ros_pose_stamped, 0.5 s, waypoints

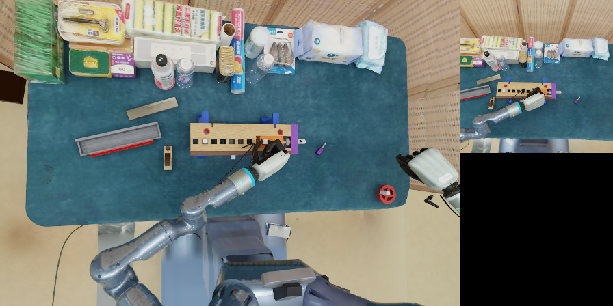R 344 -430 237, -1 17 -99, 74 67 11, 0, tips -12 101 102, -34 107 135, -40 78 98, -55 78 85, -68 79 71. L 419 -18 168, 74 -1 -67, -1 -100 0, 13, tips -7 100 110, 11 112 144, 17 79 86, 33 80 75, 51 81 70. Camera 352 246 948, 4 -20 -98, -1 -98 20
right_pose: {position: {x: 0.3440, y: -0.4303, z: 0.2370}, orientation: {x: -0.400, y: -0.913, z: -0.075, w: 0.039}}
right_gripper: {position: 0.0000}
right_thumb: {thumb_x: -0.0123, thumb_y: 0.1009, thumb_z: 0.1023}
right_index: {index_x: -0.0339, index_y: 0.1065, index_z: 0.1353}
right_middle: {middle_x: -0.0397, middle_y: 0.0783, middle_z: 0.0985}
right_ring: {ring_x: -0.0545, ring_y: 0.0776, ring_z: 0.0846}
right_little: {little_x: -0.0683, little_y: 0.0792, little_z: 0.0708}
left_pose: {position: {x: 0.4186, y: -0.0176, z: 0.1681}, orientation: {x: 0.913, y: -0.002, z: 0.408, w: 0.002}}
left_gripper: {position: 0.0129}
left_thumb: {thumb_x: -0.0073, thumb_y: 0.0999, thumb_z: 0.1102}
left_index: {index_x: 0.0115, index_y: 0.1121, index_z: 0.1437}
left_middle: {middle_x: 0.0167, middle_y: 0.0793, middle_z: 0.0864}
left_ring: {ring_x: 0.0328, ring_y: 0.0802, ring_z: 0.0752}
left_little: {little_x: 0.0512, little_y: 0.0807, little_z: 0.0705}

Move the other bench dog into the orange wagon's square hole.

right_thumb: {thumb_x: -0.0127, thumb_y: 0.1008, thumb_z: 0.1031}
right_index: {index_x: -0.0338, index_y: 0.1064, index_z: 0.1352}
left_pose: {position: {x: 0.4183, y: -0.0172, z: 0.1654}, orientation: {x: 0.914, y: -0.001, z: 0.405, w: 0.001}}
left_gripper: {position: 0.0211}
left_thumb: {thumb_x: -0.0072, thumb_y: 0.0998, thumb_z: 0.1108}
left_index: {index_x: 0.0114, index_y: 0.1115, index_z: 0.1435}
left_little: {little_x: 0.0512, little_y: 0.0807, little_z: 0.0704}
